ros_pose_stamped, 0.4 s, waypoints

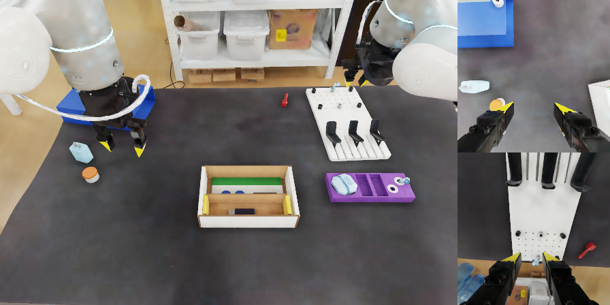R 879 -324 99, 34 4 -94, -10 99 0, 35. L 627 271 105, 0 0 -100, -24 -97 0, 66. Camera 173 35 595, 67 0 -75, -1 -100 -1
right_pose: {position: {x: 0.8793, y: -0.3239, z: 0.0991}, orientation: {x: -0.049, y: 0.984, z: 0.011, w: 0.172}}
right_gripper: {position: 0.0352}
left_pose: {position: {x: 0.6272, y: 0.2705, z: 0.1054}, orientation: {x: 0.992, y: -0.123, z: -0.002, w: 0.002}}
left_gripper: {position: 0.0660}

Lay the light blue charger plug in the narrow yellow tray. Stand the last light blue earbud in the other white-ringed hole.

right_pose: {position: {x: 0.9417, y: -0.3104, z: 0.0766}, orientation: {x: -0.060, y: 0.983, z: 0.011, w: 0.173}}
right_gripper: {position: 0.0365}
left_pose: {position: {x: 0.6593, y: 0.3381, z: 0.1061}, orientation: {x: 0.991, y: -0.136, z: 0.000, w: 0.002}}
left_gripper: {position: 0.0655}
